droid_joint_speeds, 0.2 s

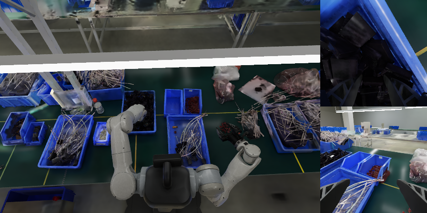R joints -97 -73 149 -119 -1 40 82, 359 -401 275, 88 37 -28, 39 -92 1, 82. L joints 158 83 -106 -72 -47 -8 -41, 506 183 60, 5 7 -100, -80 60 0, 39. Camera -157 36 1321, 56 -2 -83, -4 -100 -1

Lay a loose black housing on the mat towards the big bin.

[0.00, 0.00, 0.00, 0.00, 0.00, 0.00, 0.00, 0.00, 0.00, 0.00, 0.00, 0.00, 0.00, 0.00, 0.00, 0.76]
